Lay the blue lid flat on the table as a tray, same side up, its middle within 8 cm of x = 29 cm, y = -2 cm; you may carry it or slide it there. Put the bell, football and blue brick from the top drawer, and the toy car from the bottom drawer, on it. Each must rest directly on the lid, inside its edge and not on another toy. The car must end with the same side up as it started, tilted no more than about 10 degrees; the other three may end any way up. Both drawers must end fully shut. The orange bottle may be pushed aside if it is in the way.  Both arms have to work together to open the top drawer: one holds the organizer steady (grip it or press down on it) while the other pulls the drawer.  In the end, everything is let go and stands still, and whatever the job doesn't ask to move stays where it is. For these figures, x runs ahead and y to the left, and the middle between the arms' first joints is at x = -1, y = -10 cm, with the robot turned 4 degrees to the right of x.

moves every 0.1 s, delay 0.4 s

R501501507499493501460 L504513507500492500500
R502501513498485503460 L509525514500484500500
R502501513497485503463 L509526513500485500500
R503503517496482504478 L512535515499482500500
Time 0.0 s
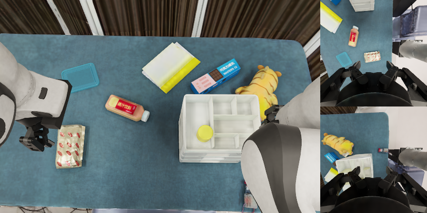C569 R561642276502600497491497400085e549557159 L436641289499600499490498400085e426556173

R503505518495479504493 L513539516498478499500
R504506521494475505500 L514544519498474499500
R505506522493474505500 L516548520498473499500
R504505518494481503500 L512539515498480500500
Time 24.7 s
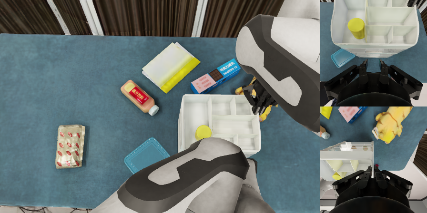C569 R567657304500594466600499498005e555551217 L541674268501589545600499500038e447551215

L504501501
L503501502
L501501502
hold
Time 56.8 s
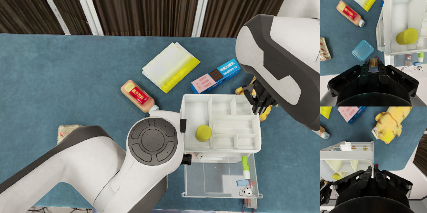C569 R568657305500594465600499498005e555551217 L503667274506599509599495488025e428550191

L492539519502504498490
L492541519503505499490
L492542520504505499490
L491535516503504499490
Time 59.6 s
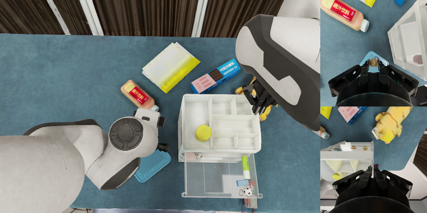C569 R567657305500594465600499498005e555551217 L492701291510598515596494474025e442553230

hold
hold
L501507501
L502512502
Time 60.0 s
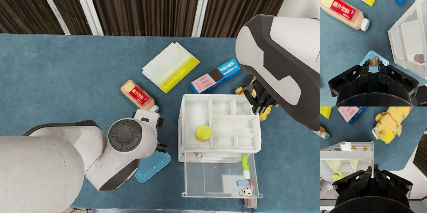C569 R567657305500594465600499498005e555551217 L492702290510598515596494474025e442553230

L503515502
L506517501
L508516502
L510514505
L510510506
L507508505
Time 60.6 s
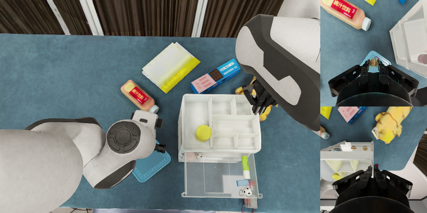C569 R567657305500594465600499498005e555551217 L491704291510598515597494475025e443553233

L505507503
L503507501
L503506500
L504505500
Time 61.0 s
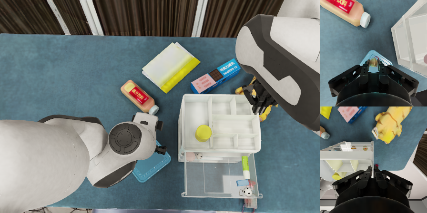C569 R567657305500594465600499498005e555551217 L491708290510598515597494475025e445555237

L505503500
L505501501
L505500502
L505500502
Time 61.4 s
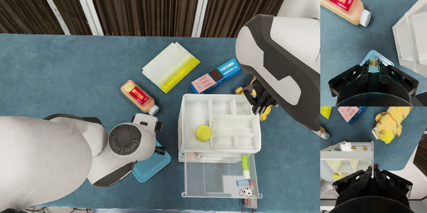C569 R567657305500594465600499498005e555551217 L490709290510598515597494475025e446556238

L505500502
L504500502
L503500503
L501501502
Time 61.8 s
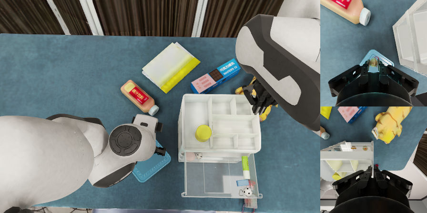C569 R567657305500594465600499498005e555551217 L491710290510598515596494475025e447557239

hold
hold
hold
hold
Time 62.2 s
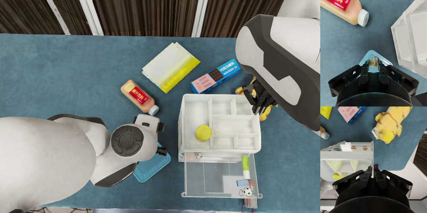C569 R567657305500594465600499498005e555551217 L492710290511598515596494474025e448557238

hold
L500500500500500500514
L500500500500500500513
L500500500500500500513
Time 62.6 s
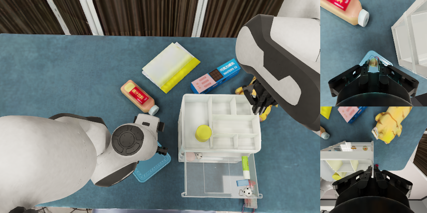C569 R567657305500594465600499498005e555551217 L492710290510598515596494474025e448557239

L499500500500500500507
hold
hold
hold
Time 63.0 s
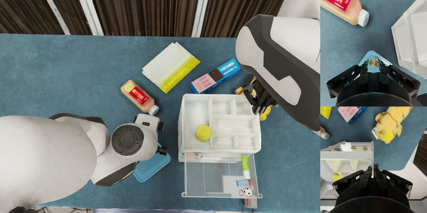C569 R567657305500594465600499498005e555551217 L492710290510598515596494474038e448557239

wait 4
L496493498
L492487496
L491477492
L489468488
L488453487500505502500
L485442486501509504500
L484430486501517505500e476476394
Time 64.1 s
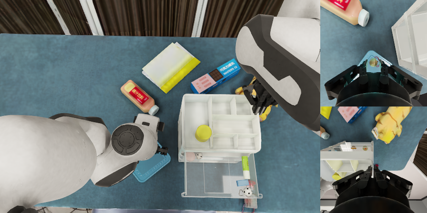C569 R568657305500594465600499498005e555551217 L492710290511598514597493475038e447556238

L485421485501522505500
L492416481502525504500
L501416476502525502500
L514421469502525500500
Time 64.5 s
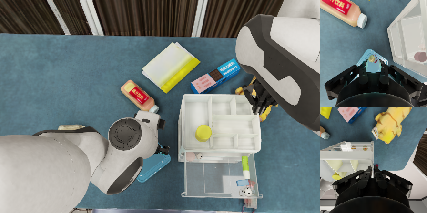C569 R568657305500594465600499498005e555551217 L493702288512599511596492472038e442553228

L524427464501525498500
L533437461500526497500
L539445460500526496500
L541460466500523496500
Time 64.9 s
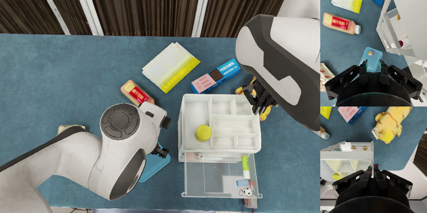C569 R568657305500594465600499498005e555551217 L493680284511599507586494449038e435549203

L540473472499520497500
L538482477499519497500
L539490482499518497500
L543496485498519498500
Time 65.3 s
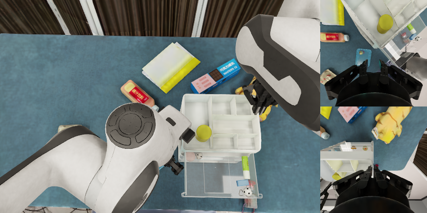C569 R568657305500594465600499498005e555551217 L505661273515599504570492429038e426551188

L543501488498518498500
L547505490497518498500
L549508492497518498500
L547509494497517498500
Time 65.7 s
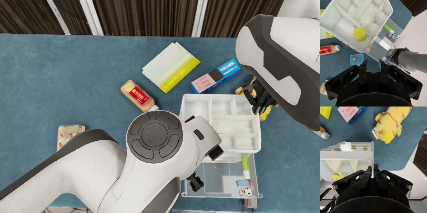C569 R568657305500594465600499498005e555551217 L517654265520598501555490417038e424551189

L548512498498518498500
L547513500498517498500
L544513503498516498500
L534510504499512499500
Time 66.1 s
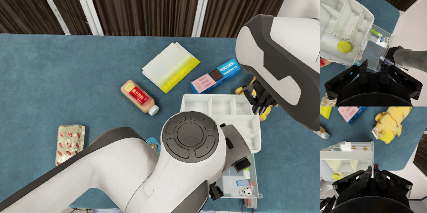C569 R568657305500594465600499498005e555551217 L529655261521598496539488409038e429549196

L528510503499511500500
L522509502500510500500
L519507501501509500500
L516506501502508501500
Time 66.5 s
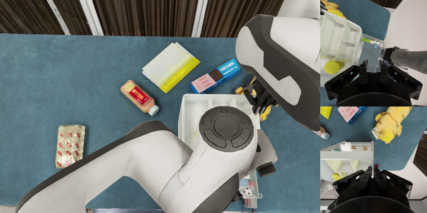C569 R568657305500594465600499498005e555551217 L542658260522597490524484404038e437549206

L513505502502507501500
L511504503502506501500
L510504503502506501500
L509505503502506501500
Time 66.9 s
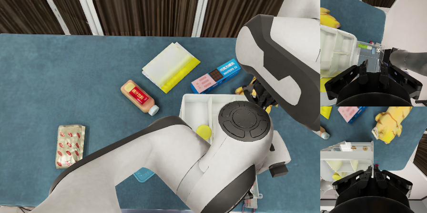C569 R568657305500594465600499498005e555551217 L549660259522596485516482403038e443550213

L510505503502506501500
L507503503502505501500
L505502503502504500500
L502501504503504500500
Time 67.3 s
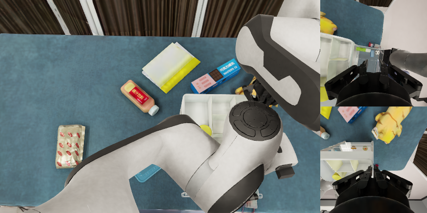C569 R568657305500594465600499498005e555551217 L552662259521596484512481403038e446551216

L501500504503503501500
L500499504503503501500
L500499504503502501500
L501499503
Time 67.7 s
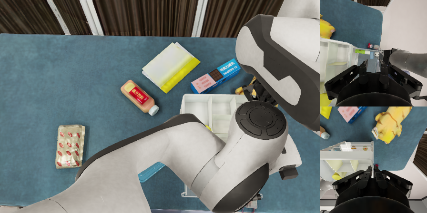C569 R568657305500594465600499498005e555551217 L554663258521596483510481402038e447551218

L500500502
hold
hold
L499501502
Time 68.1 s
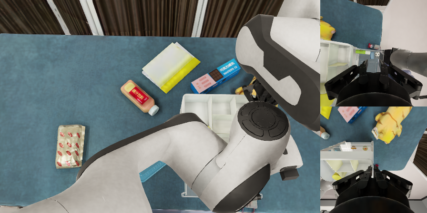C569 R568657305500594465600499498005e555551217 L554663259520597484508482402038e447551218

hold
hold
hold
hold
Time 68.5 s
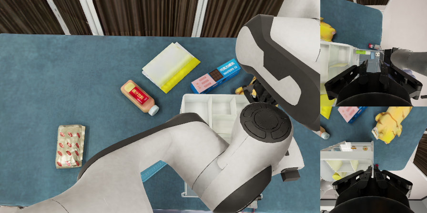C569 R568657305500594465600499498005e555551217 L554663259520597485507483402038e448551218

hold
L504509500500501503489
L508518501500501507489
L508526499500502510490
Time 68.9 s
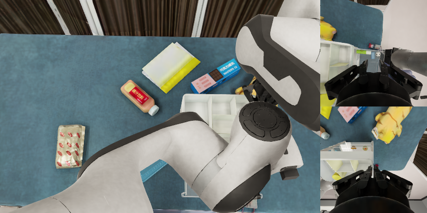C569 R568657305500594465600499498005e555551217 L554663259520597485508483402038e448551218

L508529496498502511500
L505524494497502509500
L503518494497501507500
L501513494498501504500
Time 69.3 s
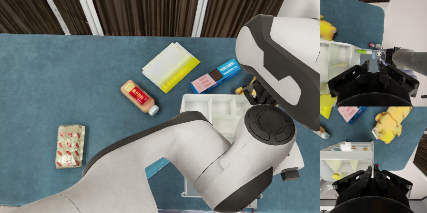C569 R568657305500594465600499498005e555551217 L554665260516598487508486401027e449552220

L499510493499501503500
L498509493
L498507494
L497508494
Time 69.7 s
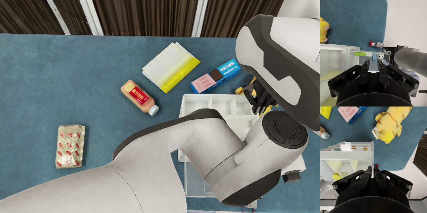C569 R568657305500594465600499498005e555551217 L556673259509599486508485401027e455555226

L496508494
L495509494
L495509494
L495509494
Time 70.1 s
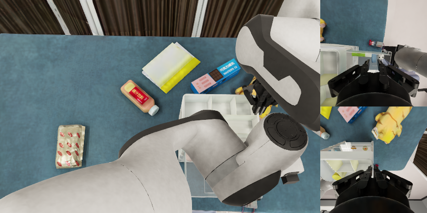C569 R568657305500594465600499498005e555551217 L556676258507599485508484402027e456556227

L494509494
L495509494
L494509494
L494509494
L494509494
L495508494
L495508494
L495507494
L497503497
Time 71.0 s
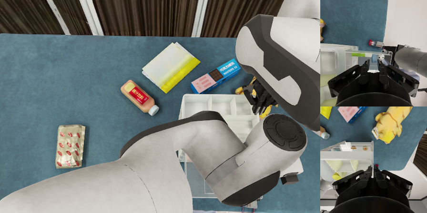C569 R567657305500594465600499498005e555551217 L556676258507599485508484402027e456556227

L500500500
hold
hold
hold
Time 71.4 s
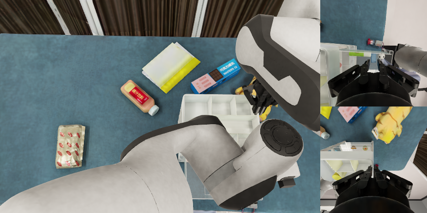C569 R567657305500594465600499498005e555551217 L555679257506599485508484402027e457556227

L500500500500500500473
L500500500500500500473
L500500500500500500474
L499500499499500500487
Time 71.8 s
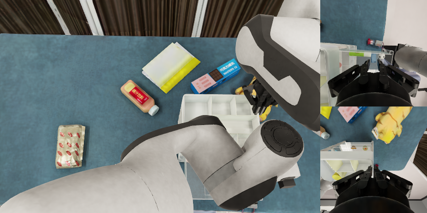C569 R567657305500594465600499498005e555551217 L555679257506599485508485401027e457556227

L499501499499500500488
L499501499499500500488
hold
hold
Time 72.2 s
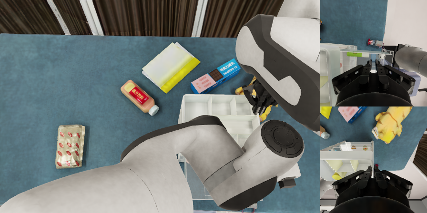C569 R567657304500594465600499498005e555551217 L555678257506599485508485401012e457556227

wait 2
L493487499499500497490
L488473499499500494490
L489460502499500491490
L492448506501501488490
L488442508503498489490
L483443507504495491490
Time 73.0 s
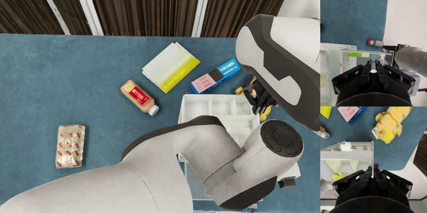C569 R567657304500594465600499498005e555551217 L555678256507599484508484402012e456555227

L468454502504490494490
L455464497503488497490
L452473495502488498490
L447476496502486499490
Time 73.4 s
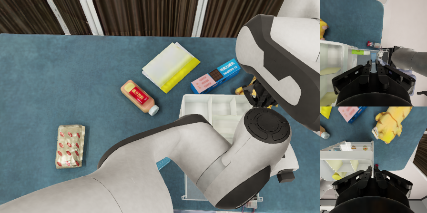C569 R567657304500594465600499498005e555551217 L554669258516597482508481402012e451553222

L446475498501484499490
L445474500501483499490
L444475502500482500490
L444477503500482500490
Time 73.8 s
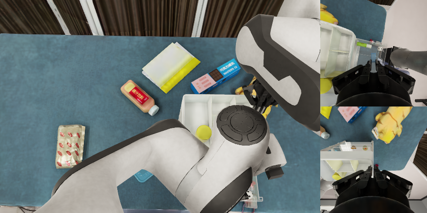C569 R567657304500594465600499498005e555551217 L543663258521597486520482404012e441549210

L445479504499482500490
L460482501499487499490
L461486502499488499490
L460490503499487500490
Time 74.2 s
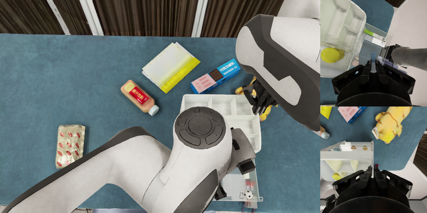C569 R567657304500594465600499498005e555551217 L529660260521597489536482409012e433549200

L455494505498485501490
L463493504498488500490
L463497505499487501490
L464502505499487502490
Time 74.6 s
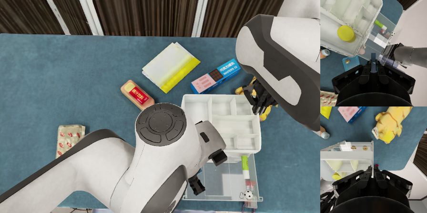C569 R567657304500594465600499498005e555551217 L518660262521597490547481414012e427550193

L461507507499485503490
L469503505500489502490
L471508508502488502490
L473513511503487503490
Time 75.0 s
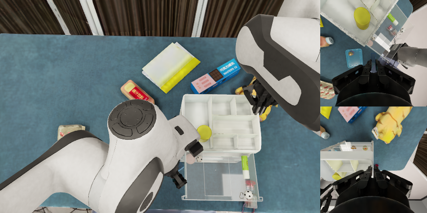C569 R567657305500594465600499498005e555551217 L507663265520598490558480421012e425550189

L471520514504486504490
L478514511503489504490
L479519512503489505490
L480524514503488506490
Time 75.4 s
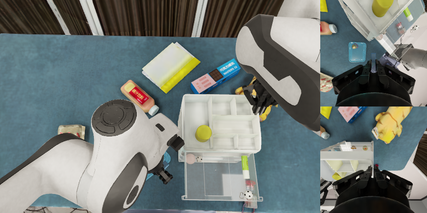C569 R567657305500594465600499498005e555551217 L498668266517598489568480430012e426551188

L479530516504487507490
L481538514504486507490
L484542511504485507490
L488541509504486507490
